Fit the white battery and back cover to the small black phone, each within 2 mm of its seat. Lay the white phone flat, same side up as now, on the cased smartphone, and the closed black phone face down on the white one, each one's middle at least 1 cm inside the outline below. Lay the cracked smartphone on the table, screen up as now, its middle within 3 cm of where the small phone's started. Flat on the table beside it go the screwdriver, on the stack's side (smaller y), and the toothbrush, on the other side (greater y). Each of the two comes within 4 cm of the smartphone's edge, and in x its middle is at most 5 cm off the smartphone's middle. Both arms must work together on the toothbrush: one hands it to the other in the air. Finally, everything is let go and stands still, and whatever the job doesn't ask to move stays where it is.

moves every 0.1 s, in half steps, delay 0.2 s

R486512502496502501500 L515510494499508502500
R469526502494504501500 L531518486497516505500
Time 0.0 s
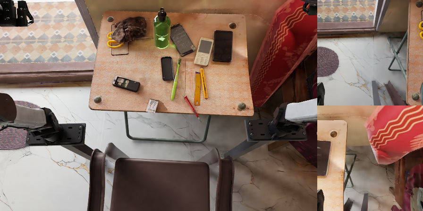C570 R615646377502586551600499499098 L393650371502589545600498499098

R435556504486506503488 L566540469494536510492
R411574508482512502488 L594552455493552514492
R400582511482518502486 L610560445494564516490
R401584515484526502492 L610562447494566518494
R404592520482530502489 L609566450494566518491
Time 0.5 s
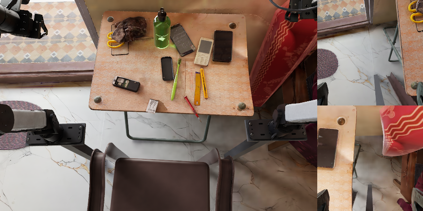C570 R602656376499591541600500502085 L405658366507592539598501479090

R403596523482532502493 L607566452494564518494
R398594522482532502492 L608568454494564518492
R396594520483532504495 L608566454496562517495
R394594521483530504495 L608568456496562517494
R393596519481528505500 L611572457494562518500
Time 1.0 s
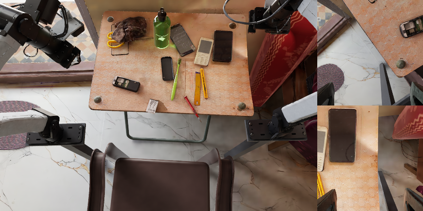C570 R579676378502597525600500494070 L430672353514595527575508434077

R388598516481526505500 L611574457492560518500
R384594515479526507500 L613574457492562517500
R381584518482524509500 L614574454491564515500
R383578519484522510500 L614574452491566515500
R405568518487518507500 L616572452491568515500
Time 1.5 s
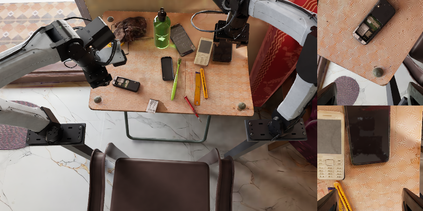C570 R558698379505600508598497482067 L454687343511598514537509408073

R427562514489516507500 L622566452491568513500
R454550514493512504500 L623560456492566508500
R469544516497508503500 L616558454490564509500
R480526511 L590556463489552507500
R485512506 L569552472491540506500
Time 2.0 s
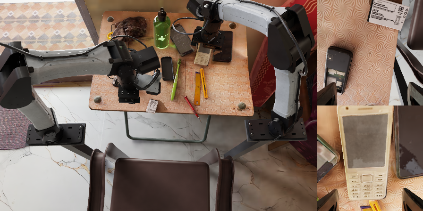C570 R543713383502600500596498474067 L478704333502600505493505400073

R488502503 L542546485493524504500
R492500500 L529542493494514501500
R493500498 L517528494494508501500
R493500498 L511514493496506501500
R493500498 L504504491496504501500
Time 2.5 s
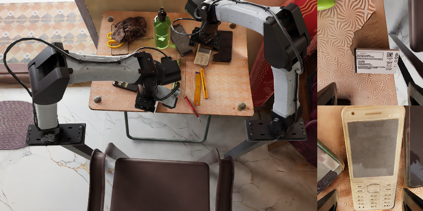C570 R541716384501600501596499472067 L490714331500600502474502403073

R495500497 L502500491496504501500
R495500497 L501500489494504501500
R495500497 L499500490495504503500
R495500497 L499500490495504503500
R493500498 L499500490495504503500
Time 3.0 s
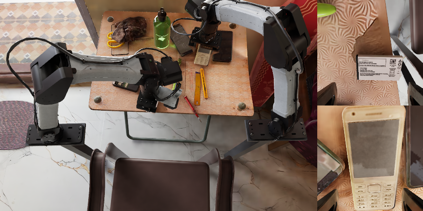C570 R541716384501600501596500472067 L491716331501600502473502404073

R495500495 L497500488495502503500
R499502494 L497502488495502503500
R500504494 L497502488495502503500
R502504493 L497502488495502503500
R502504493 L497502488495502503500
R502504493 L497502488495502503500
R502504493 L496502491495502503500
R502504493 L496502493
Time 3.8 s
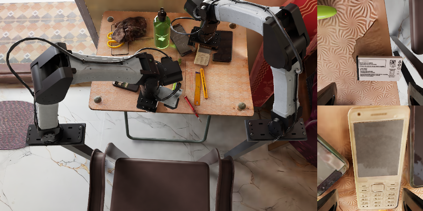C570 R540715385500600501596500472067 L491715331501600502473502404073

R502504493 L495500495
R501502496 L495500497
L495500497
L495500497
L495500497
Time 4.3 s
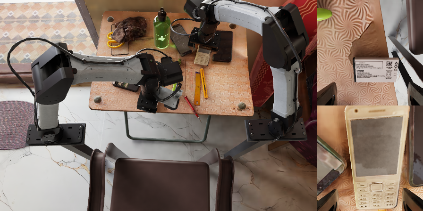C570 R541716384501600500596499472067 L491716330501600500473501404073

L495500497
L496500499
hold
hold
hold
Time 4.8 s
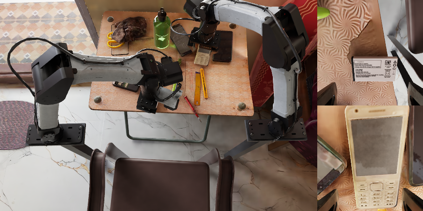C570 R540715384501600500596499472067 L491716330500600500473500404073

R502500500 L500504500
R502500501 L502508500
R504502501 L504516499
R509502502 L508524498
R511506501 L512532497502502500500
R511510501 L512536497
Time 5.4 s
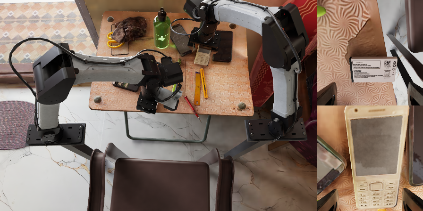C570 R540716384501600500596499472067 L491717330499600500472499404073

R511510501 L508528498
R510518499 L504524501
R510524499 L500524502
R512526499 L496526501
R510526499 L494524501
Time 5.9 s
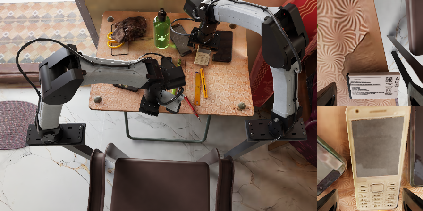C570 R540716384501600500596499472067 L493721329499600500471500404073

R510528499 L494520501
R508528500 L496516501
R510526499 L496514501
R510524499 L494514501
R510518499 L494514501
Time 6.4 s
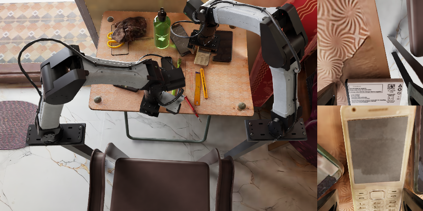C570 R540719384501600500596499472067 L493723329500600500471500404073

R510516499 L494514501
R512516497 L494514501
R512516497 L494514500
R512516497 L492514500
R512516497 L492514500
R512516497 L492512500
R512516497 L492512500
